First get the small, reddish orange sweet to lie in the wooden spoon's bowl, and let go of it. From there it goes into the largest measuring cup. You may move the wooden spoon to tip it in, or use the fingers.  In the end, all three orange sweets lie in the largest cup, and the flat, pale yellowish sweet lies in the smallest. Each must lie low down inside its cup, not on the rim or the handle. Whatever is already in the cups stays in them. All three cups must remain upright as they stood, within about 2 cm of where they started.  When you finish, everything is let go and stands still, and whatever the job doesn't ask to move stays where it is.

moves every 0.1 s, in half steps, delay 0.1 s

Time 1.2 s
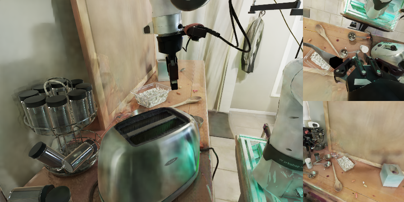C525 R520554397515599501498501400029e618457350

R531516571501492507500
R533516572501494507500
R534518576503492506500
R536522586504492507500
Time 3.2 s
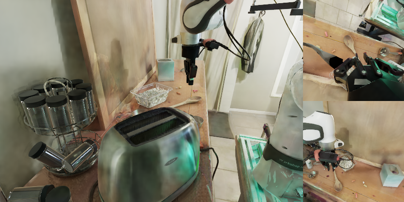C525 R546570449508600501506500400029e609456361

R523518582503494503500
R523520585501494504500
R523520588501494504500
R526522596500494506500
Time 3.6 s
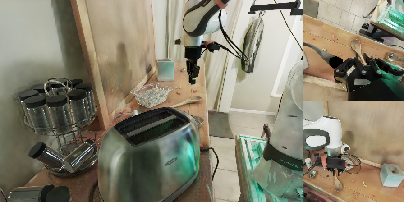C525 R551573459507600501508501400029e603456366

R520518579
R521520583
R523520588500494503500
R523520588501494504500
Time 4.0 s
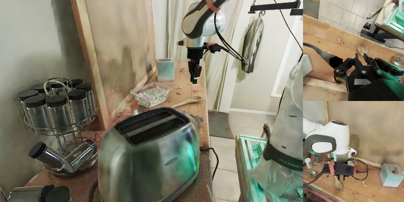C525 R555576469505600500510500400029e597458371

R529522596501494504500
R531526599503494503500
R523520582503494503500
R520522576503494503500
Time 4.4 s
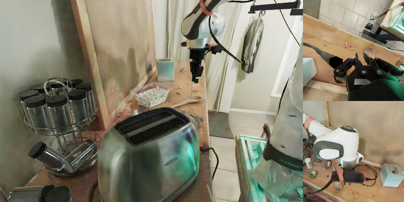C525 R560579480504600500511499401029e590460377

R516522572503494503500
R513518564503494503500
R513520558503494503500
R510520552501494504500
